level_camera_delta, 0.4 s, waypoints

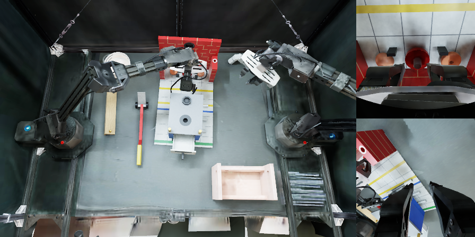R 262 781 429, -20 97 16, 76 25 -60, 25. L 55 926 554, 2 97 26, -100 0 8, 35. Camera 965, 1 95 33, 100 -1 0

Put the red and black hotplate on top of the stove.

R500500500500500500501 L497505505501499499499
